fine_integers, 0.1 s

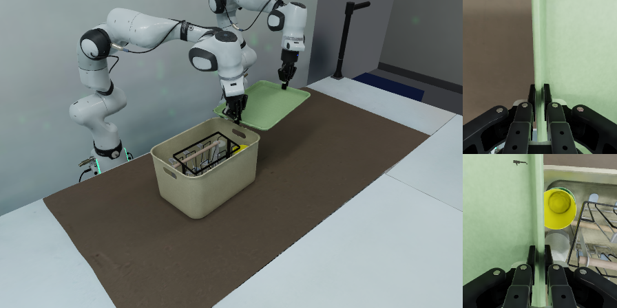R 529 -85 269, -4 21 -98, 17 -96 -21, 12. L 451 276 275, 5 -18 -98, 18 -97 18, 11. Camera 1403 -896 935, -61 55 -57, 67 75 0
52909,-8534,26855,-29185,-2601,265,1214,45054,27575,27532,29458,2722,521,1144

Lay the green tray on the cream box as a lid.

51841,-16916,26677,-29206,-2090,194,6,46093,19810,27338,29402,1995,192,3
